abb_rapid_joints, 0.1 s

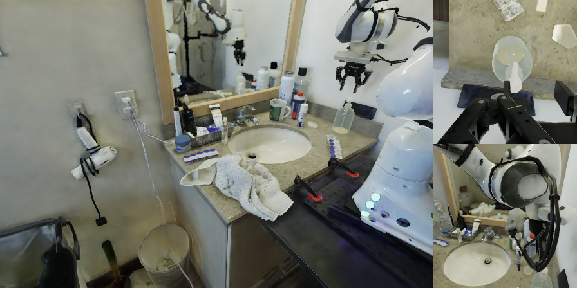R joints -27 5 -20 -128 -2 138 36, 377 -416 218, 2 -11 -99, 99 13 0, 54. Camera -104 622 498, 72 -46 -51, -54 -84 0
MoveAbsJ [-26.9,5.2,-20.1,-127.6,-2.0,138.4,35.7], vmax, fine, tool0;
g_MoveTo 54.0;

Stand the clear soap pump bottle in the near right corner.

MoveAbsJ [-26.7,3.4,-20.8,-129.6,-6.2,140.2,39.8], vmax, fine, tool0;
